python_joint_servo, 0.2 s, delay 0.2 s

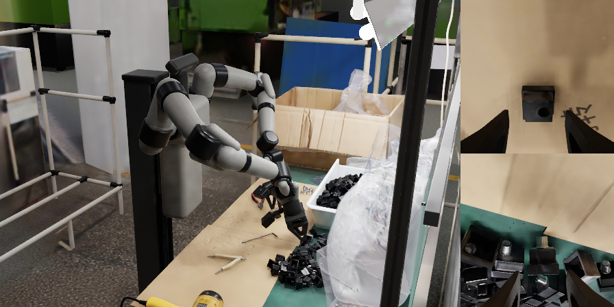R joints -67 37 -85 -95 -70 -31 -38, 481 -59 41, 32 11 -94, -32 95 0, 34. L joints -67 53 -95 -123 -11 38 -53, 349 116 34, 0 0 -100, -89 45 0, 42. Torso joints 520. Base. Camera 767 -1520 860, -32 88 -34, 94 34 0
right.servo_j([-1.175, 0.638, -1.480, -1.664, -1.223, -0.543, -0.660])
right.gripper.move(0.034)
left.servo_j([-1.171, 0.928, -1.657, -2.151, -0.195, 0.656, -0.922])
left.gripper.move(0.042)
torso.move(0.520)
base.move(0.000, 0.000, 0.000)

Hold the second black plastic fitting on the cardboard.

right.servo_j([-1.160, 0.623, -1.480, -1.643, -1.236, -0.540, -0.654])
right.gripper.move(0.035)
left.servo_j([-1.158, 0.914, -1.657, -2.138, -0.198, 0.661, -0.916])
